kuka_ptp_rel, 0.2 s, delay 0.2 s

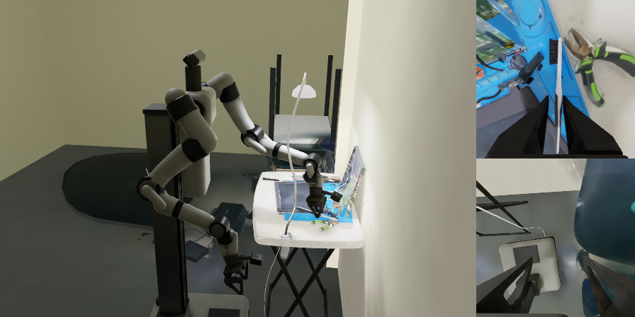R joints 54 20 13 -127 11 51 -2, 232 -267 -90, 35 -5 -94, -13 -99 0, 89. L joints -21 2 -24 -65 6 71 -9, 543 105 16, 14 -4 -99, -41 -91 -2, 24. Torso joints 665. Base. Camera 302 -1559 876, -6 94 -34, 100 7 0

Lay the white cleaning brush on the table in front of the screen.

L: PTP_REL {A1 -0.07, A2 0.00, A3 -0.42, A4 0.00, A5 -0.11, A6 -0.05, A7 -0.20}
L: GRIP(16.9)
